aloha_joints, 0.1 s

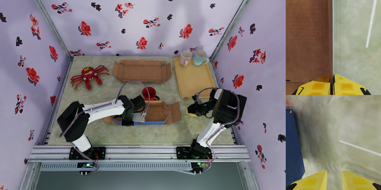R joints -26 105 55 -63 -39 -34, 239 -302 31, 0 70 -71, 1 -71 -70, 17. L joints -54 95 63 -56 -2 35, 171 72 53, 4 0 -100, -100 0 -4, 2. Camera -174 2 949, 51 -1 -86, -1 -100 1
[-0.950, 1.661, 1.095, -0.981, -0.029, 0.616, 0.03, -0.447, 1.841, 0.967, -1.092, -0.686, -0.600, 0.19]

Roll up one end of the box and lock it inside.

[-0.951, 1.687, 1.065, -0.949, -0.028, 0.610, 0.00, -0.447, 1.839, 0.968, -1.116, -0.683, -0.599, 0.20]
